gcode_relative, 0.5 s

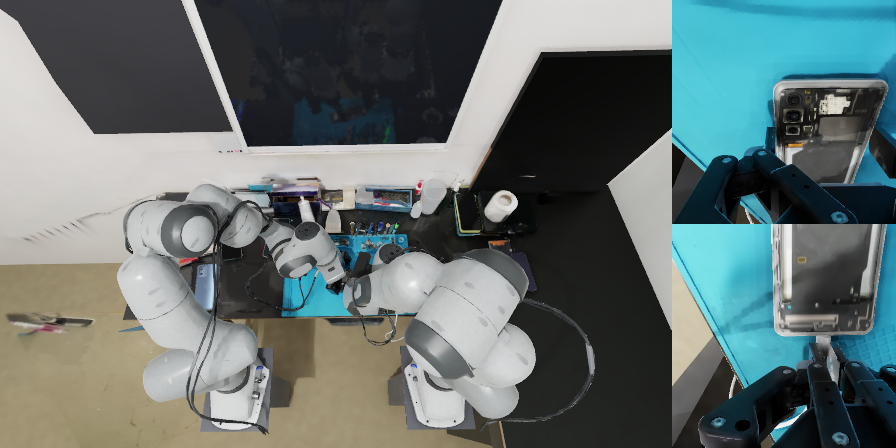R 251 -153 16, 0 -1 -100, 93 -36 0, 10. L 294 -34 11, -12 -32 -94, 93 -37 1, 73. Camera -93 -15 1203, 46 1 -89, -1 -100 -2

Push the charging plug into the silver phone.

T1 G91 G1 X0.2 Y0.4 Z-0.8 A0.0 B0.0 C0.0 S0.0
T2 G91 G1 X0.0 Y0.0 Z0.0 A0.0 B0.0 C0.0 S34.1
